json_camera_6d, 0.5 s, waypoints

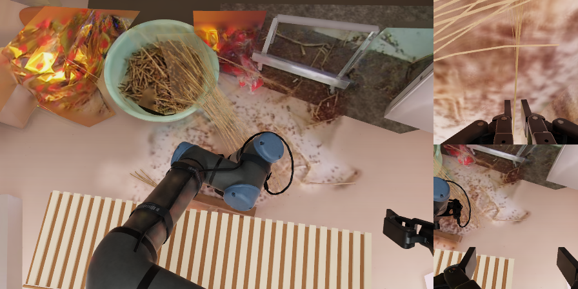R 343 122 644, 0 -19 98, 100 1 0, 88. L -17 117 1137, -47 36 81, 20 93 -30, 13. Camera 1135, 0 -32 -95
{"right": {"position": [0.343, 0.122, 0.644], "rotation": [0.012, -0.982, -0.187, 1.000, 0.012, 0.001], "gripper": 0.088}, "left": {"position": [-0.017, 0.117, 1.137], "rotation": [0.862, -0.018, 0.507, 0.199, 0.931, -0.305], "gripper": 0.013}}

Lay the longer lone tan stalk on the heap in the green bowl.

{"right": {"position": [0.343, 0.121, 0.644], "rotation": [0.012, -0.982, -0.188, 1.000, 0.012, 0.001], "gripper": 0.088}, "left": {"position": [-0.017, 0.119, 1.141], "rotation": [0.861, -0.018, 0.508, 0.198, 0.932, -0.303], "gripper": 0.013}}
